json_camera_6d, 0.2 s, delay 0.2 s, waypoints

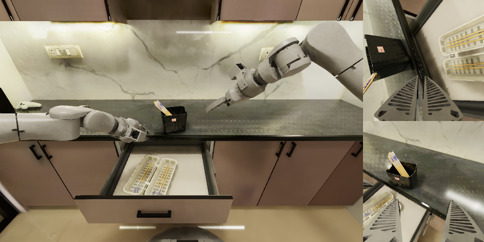R 173 -65 690, -34 31 89, 88 -24 42, 119. L -181 77 764, 31 25 92, -37 92 -12, 12. Base. Camera 503, 0 -87 -50
{"right": {"position": [0.173, -0.065, 0.690], "rotation": [-0.343, -0.919, 0.193, 0.877, -0.240, 0.416], "gripper": 0.119}, "left": {"position": [-0.181, 0.077, 0.764], "rotation": [0.878, 0.296, -0.377, -0.365, 0.922, -0.125], "gripper": 0.012}, "base": [0.000, 0.000, 0.000]}

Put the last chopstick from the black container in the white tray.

{"right": {"position": [0.174, -0.065, 0.689], "rotation": [-0.343, -0.919, 0.193, 0.878, -0.241, 0.414], "gripper": 0.119}, "left": {"position": [-0.171, 0.000, 0.777], "rotation": [0.741, 0.669, -0.060, -0.643, 0.733, 0.224], "gripper": 0.012}, "base": [0.000, 0.000, 0.000]}
